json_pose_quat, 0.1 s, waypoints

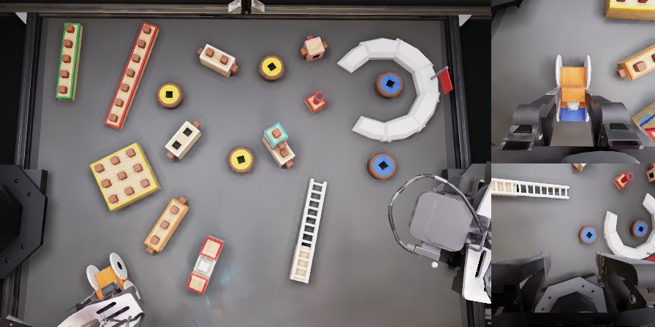R 9 -253 223, 26 21 -94, 95 -23 21, 50. L -124 233 67, 23 13 -96, 49 -87 0, 30. Camera 3 0 712, 14 0 -99, 0 -100 0
{"right": {"position": [0.009, -0.253, 0.223], "rotation": [0.001, 0.765, 0.622, 0.169], "gripper": 0.050}, "left": {"position": [-0.124, 0.233, 0.067], "rotation": [0.036, -0.959, -0.252, -0.128], "gripper": 0.030}}

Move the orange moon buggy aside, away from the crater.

{"right": {"rotation": [0.003, 0.765, 0.621, 0.171]}, "left": {"position": [-0.124, 0.232, 0.067], "rotation": [0.035, -0.959, -0.251, -0.125], "gripper": 0.000}}
